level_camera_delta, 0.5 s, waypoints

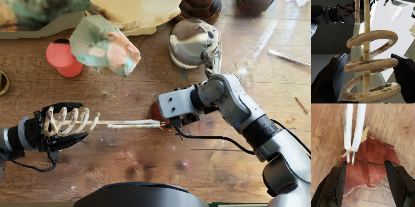R 63 676 118, -58 80 -17, -26 2 97, 45. L -112 563 88, 95 -12 28, -26 18 95, 55. Camera 689, 6 98 21, 100 -6 0

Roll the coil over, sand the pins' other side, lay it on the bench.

R497503496498500500499 L484500502501498498490
